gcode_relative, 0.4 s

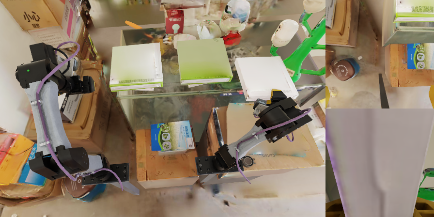R 275 -538 134, 100 -6 -3, 3 -2 100, 35. L 274 303 296, 43 -3 -90, 0 -100 3, 93. Camera -168 -7 896, 47 -2 -88, -8 -100 -2

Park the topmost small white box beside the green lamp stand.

T1 G91 G1 X4.0 Y-3.1 Z-39.1 A-0.3 B1.8 C0.1 S0.0
